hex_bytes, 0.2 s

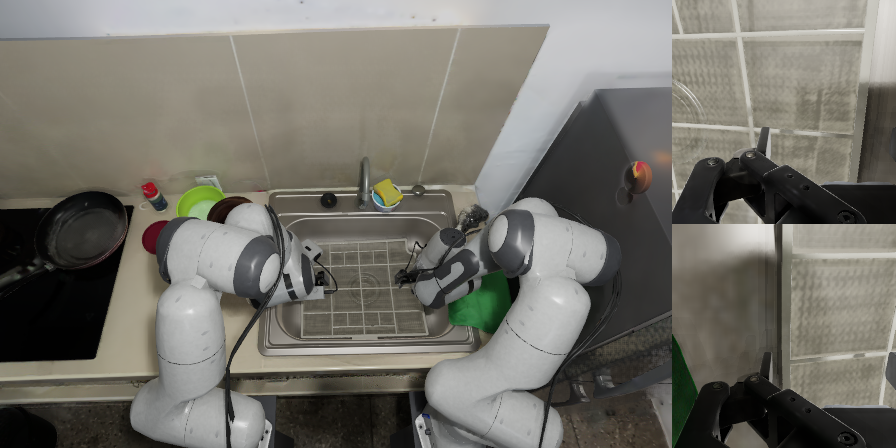R 245 1287 502, -16 99 -1, -99 -16 -1, 87. L -97 1276 489, 16 99 -2, -99 16 -1, 88. Camera 1208, -1 87 50, 100 1 0

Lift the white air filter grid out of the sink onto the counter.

8017F185B80080080001480380E85B7FE7FB80A001
